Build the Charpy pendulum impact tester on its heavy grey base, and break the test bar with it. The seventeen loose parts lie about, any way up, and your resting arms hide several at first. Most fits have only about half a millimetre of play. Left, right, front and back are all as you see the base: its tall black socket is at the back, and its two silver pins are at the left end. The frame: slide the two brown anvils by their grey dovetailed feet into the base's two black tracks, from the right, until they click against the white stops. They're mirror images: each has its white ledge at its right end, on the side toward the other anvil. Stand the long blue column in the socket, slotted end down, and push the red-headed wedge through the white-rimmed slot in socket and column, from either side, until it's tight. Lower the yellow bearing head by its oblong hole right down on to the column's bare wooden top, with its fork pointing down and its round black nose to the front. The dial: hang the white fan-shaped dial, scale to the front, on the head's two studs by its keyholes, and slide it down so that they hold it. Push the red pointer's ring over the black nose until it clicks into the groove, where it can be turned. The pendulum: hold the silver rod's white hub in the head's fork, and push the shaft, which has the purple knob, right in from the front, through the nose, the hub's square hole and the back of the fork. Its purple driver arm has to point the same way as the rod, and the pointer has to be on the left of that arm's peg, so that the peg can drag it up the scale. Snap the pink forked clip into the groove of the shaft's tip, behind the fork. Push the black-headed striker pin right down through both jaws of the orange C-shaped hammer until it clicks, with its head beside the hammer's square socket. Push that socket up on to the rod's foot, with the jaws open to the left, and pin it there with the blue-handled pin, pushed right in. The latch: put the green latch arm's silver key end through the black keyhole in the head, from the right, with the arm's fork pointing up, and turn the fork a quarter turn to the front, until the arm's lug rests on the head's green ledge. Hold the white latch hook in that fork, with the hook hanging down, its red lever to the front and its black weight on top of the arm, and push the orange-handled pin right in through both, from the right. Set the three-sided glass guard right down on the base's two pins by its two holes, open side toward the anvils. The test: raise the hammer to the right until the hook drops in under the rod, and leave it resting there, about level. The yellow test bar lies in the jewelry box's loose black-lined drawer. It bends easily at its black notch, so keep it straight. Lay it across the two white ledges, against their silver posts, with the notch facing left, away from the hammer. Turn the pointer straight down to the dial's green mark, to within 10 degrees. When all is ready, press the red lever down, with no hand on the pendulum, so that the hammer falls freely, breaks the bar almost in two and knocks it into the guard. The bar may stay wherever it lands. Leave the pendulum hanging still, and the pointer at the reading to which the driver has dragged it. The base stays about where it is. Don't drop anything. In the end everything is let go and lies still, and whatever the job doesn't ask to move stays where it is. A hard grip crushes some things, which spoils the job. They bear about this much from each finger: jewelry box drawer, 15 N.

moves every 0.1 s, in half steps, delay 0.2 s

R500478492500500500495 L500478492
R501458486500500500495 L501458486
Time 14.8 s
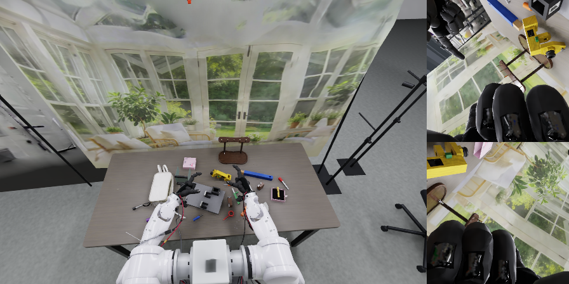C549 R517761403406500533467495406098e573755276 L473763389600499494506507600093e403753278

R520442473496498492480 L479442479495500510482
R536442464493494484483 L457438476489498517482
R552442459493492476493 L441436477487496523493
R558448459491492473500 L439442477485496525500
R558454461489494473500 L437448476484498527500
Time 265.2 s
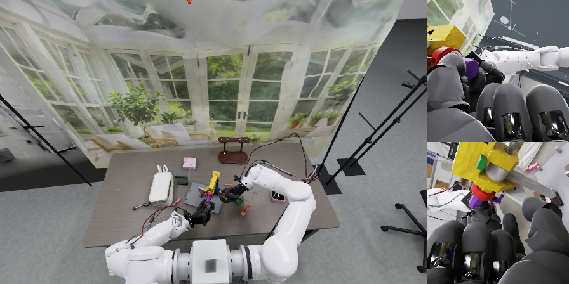C549 R503768379420549535538496593020e586696340 L484763367525448582595497469021e388741294

hold
hold
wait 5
R510506497494514498518 L495512482
R521514491488530497518 L490524463
R529520486484536497510 L472526456506504506507
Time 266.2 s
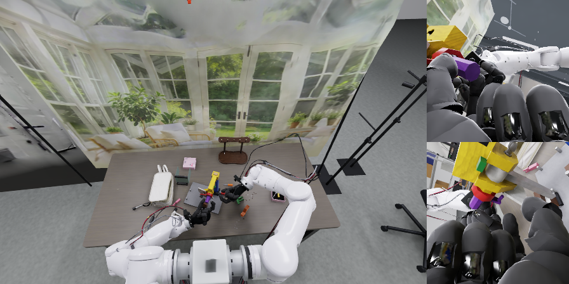C549 R503768379421550536539496592024e587696339 L484763366525448582595497469029e388740294

R529518484484534497500 L456518459511506515507
R527518485486534497500 L443500483517508521500
R527518485486534497500 L442484497523510525500
R527518483484534497500 L439470511526512528500
R527516483484536497500 L439468513527512526500
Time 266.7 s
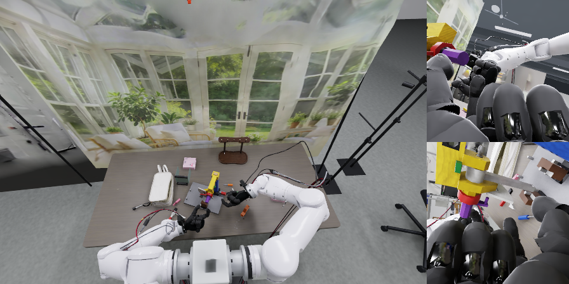C549 R508772377434556550563504578036e596695332 L477767358533445577593508465034e383736291

R525516485484536499500 L441470513525510525500
R525516485484536499500 L443472513524510527500
R525520483484536497500 L441476513526512528500
R525520481484534497500 L441476513527512526500
R525518481484534499500 L441482515525510525500
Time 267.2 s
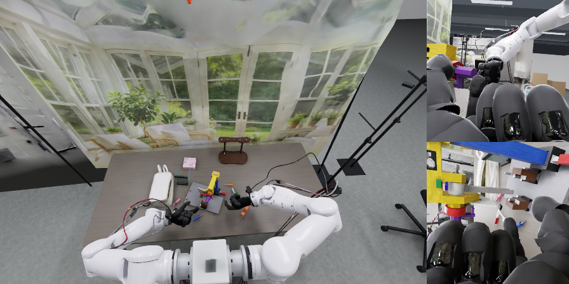C549 R515777375456566561586511550036e605695321 L461760360557441557582540460034e374723292

R525518483484536499500 L441486515524510527500
R525520483484536497500 L441490515526510528500e485458509
R523520481484534497500 L441492515527510526500e487462509
R523518481484534499500 L441498513524512527500
R523520483482536499500 L441498513524512527500
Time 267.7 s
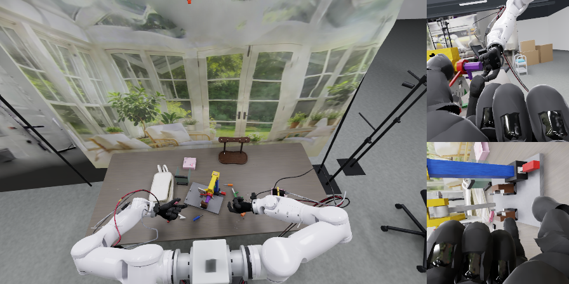C549 R522781372478574563597514518036e610695312 L447758363575446537566566464034e369713293

R523520483482536497500 L441498513525510525500
R523520481484534497500 L443498513525510525500
R523520481484534499500 L443502513525512525500
R523520481484534499500 L443502513527512526500
R521520483484534497500 L443506513525510525500
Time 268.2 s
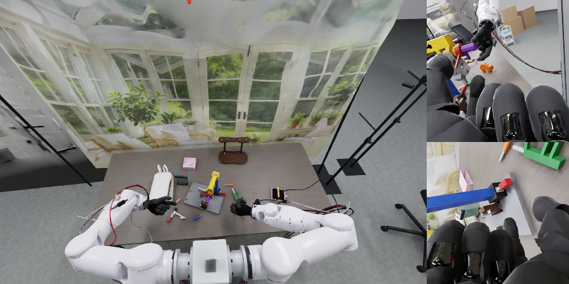C549 R528786370499583556598512484036e612695306 L433758365590460517543586475034e368707294

R521520483484534497500 L443506511524510527500
R521520483484534497500 L443508511524512527500
R521518483484534499500 L443508511525512525500
R519518485484534499500 L443512511525512525500
R519518485486534497500 L443514509525510525500
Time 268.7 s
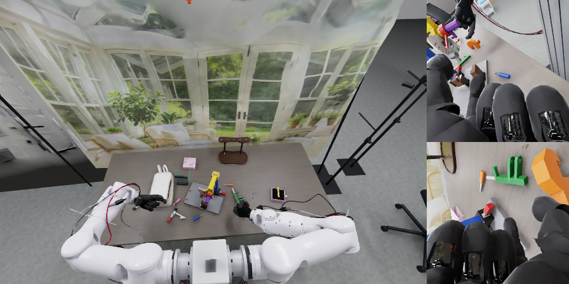C549 R535791367517589542588505453036e613696304 L419761368598481500519598492034e367703294

R507510490492518500500 L443514509525510525500
R496502494 L444516507524512527500
L443518509524512527500
L443520509523512525500
L443522509523512525500
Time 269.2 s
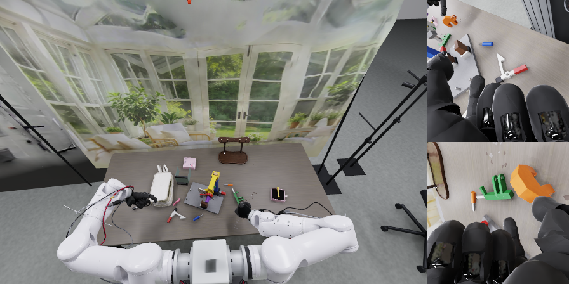C549 R538793365524592531578501438036e612697305 L405765370599506488496599513034e366700293

L443524509524510527500
L446526507524510527500
L446530503523512525500
L446534501523514525500
L446536503522512527500
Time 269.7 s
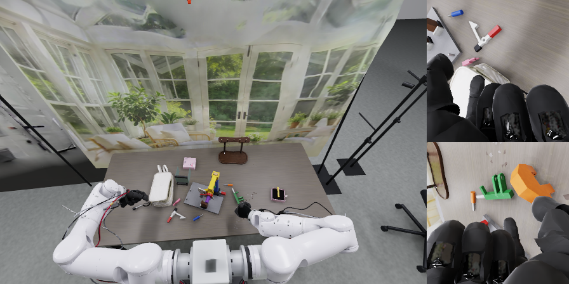C549 R538793365524592531578501438036e612697305 L391771373593533482475590536034e365698290

L446538503522512527500
L448542501521512525500
L446548501521512525500
L446552501522512527500
L466534496511506517500
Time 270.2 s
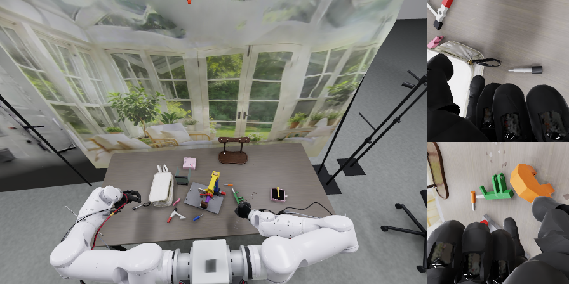C549 R538793365524592531578501438036e612697305 L379779375582555482462574556034e364697287

L468534494509506515500
L456544504519510521500
L468538496513508515500
L472538494509508513500
L468538502513508517500
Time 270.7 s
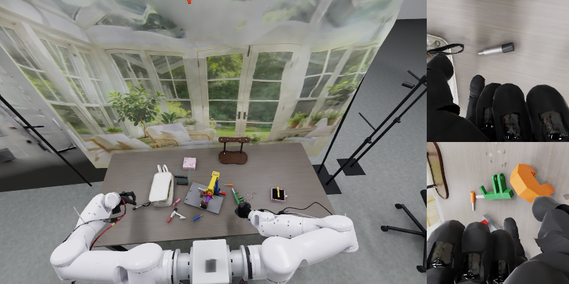C549 R538793365524592531578501438036e612697305 L367789377567573488455554571034e364698286

L466540498511506517500
L482524495506504508500
L486520495506504506500
L484520499508504508500
L484522495506504508500
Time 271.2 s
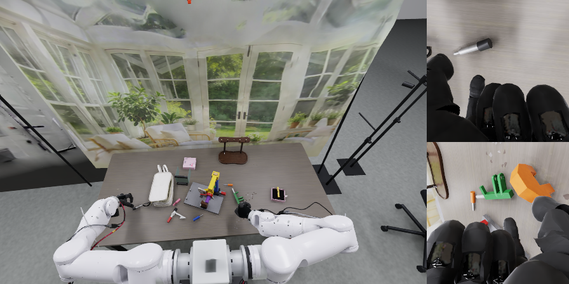C549 R538793365524592531578501438036e612697305 L360796378558581492453541578034e365700287

L488518495504504506500
L490516497502504506500
L490514497502504506500
L490514497504502504500
L490514497504502504500
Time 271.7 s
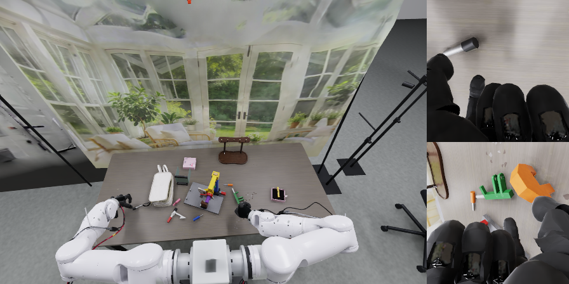C549 R538793365524592531578501438036e612697305 L357800378553585495453535581034e365701287

L492512496
L498508496
L500504496
L500504498
L500502498
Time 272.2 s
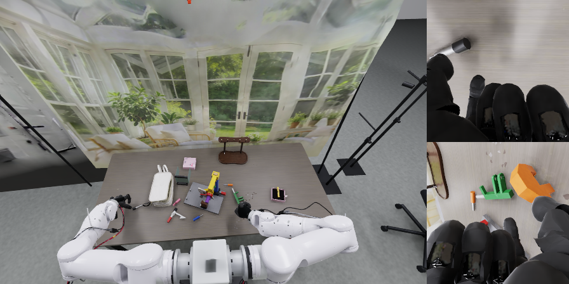C549 R538793365524592531578501438036e612697305 L355802378551586496453531583035e365702288

hold
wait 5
R500506500
R502512502
R502516504
R502518502
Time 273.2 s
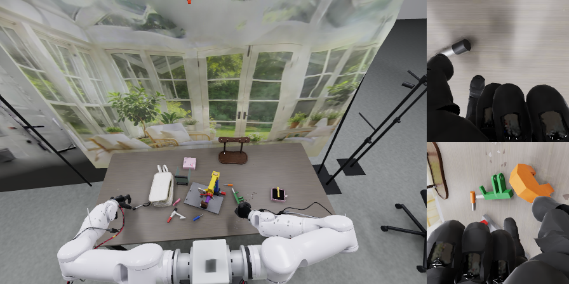C549 R538794365524592531578501438036e612697305 L355802378551586496453531583035e365703288

R502514500
R502514500
R502514502
R502516502
R502518502
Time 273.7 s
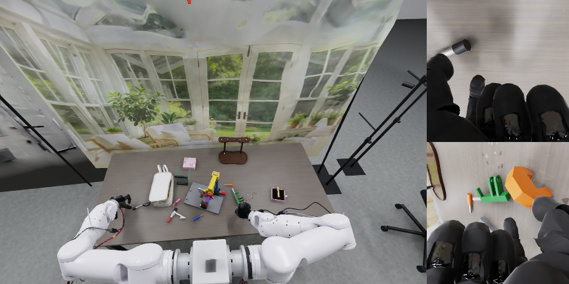C549 R539797365524592531578501438036e611698307 L355802378551586496453531583035e365703288

R502514502
R502514502
R502514502
R504516502
R502512502
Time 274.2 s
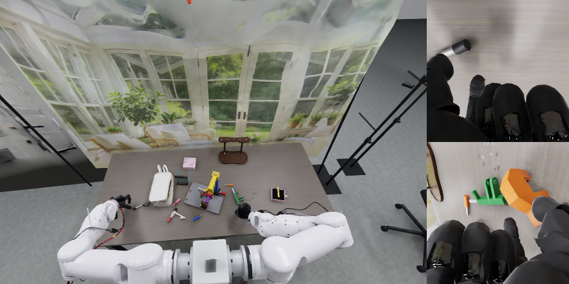C549 R539800366524592531578501438036e610699309 L355802378551586496453531583035e365703288

R502512502
R502514502
R502516502
R502512502
R500508502500500500488
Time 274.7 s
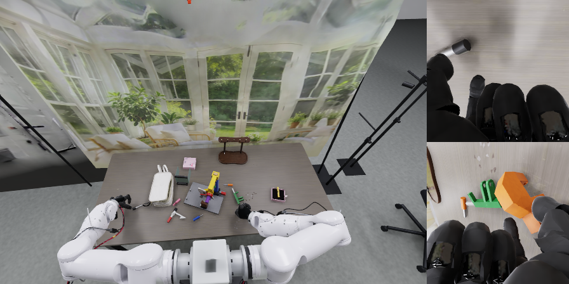C549 R540803367524592531578501438036e609700311 L355802378551586496453531583035e365703288

R502506502500500500488
R500508500500500500495
R502508502
R500506500
hold
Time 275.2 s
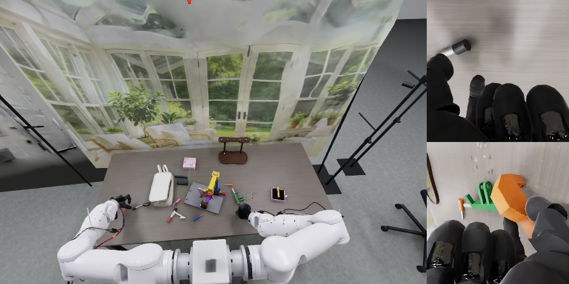C549 R540805367524592531578501438026e609701312 L355802378551586496453531583035e365703288

hold
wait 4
R500500500500500498474
R500500500500498498474
R498498500500498500488
R500498500500500500488
